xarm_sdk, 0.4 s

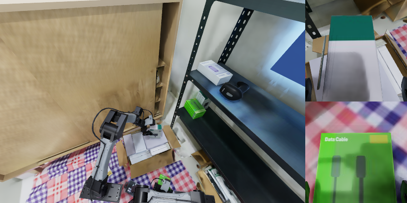R 102 -114 44, 63 -12 -77, -25 -97 -5, 98. L 434 19 353, 5 -76 -64, -100 -9 3, 98. Camera -45 -4 1214, 67 4 -74, 10 -99 3
right.set_servo_cartesian([102.2, -114.2, 43.9, -176.0, -39.5, -17.0])
right.set_gripper_position(850)
left.set_servo_cartesian([434.2, 18.6, 353.2, 177.6, -49.8, -83.2])
left.set_gripper_position(850)

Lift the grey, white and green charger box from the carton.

right.set_servo_cartesian([103.2, -112.1, 44.9, -176.0, -39.1, -17.1])
left.set_servo_cartesian([437.3, 20.6, 354.0, 178.9, -49.7, -84.2])
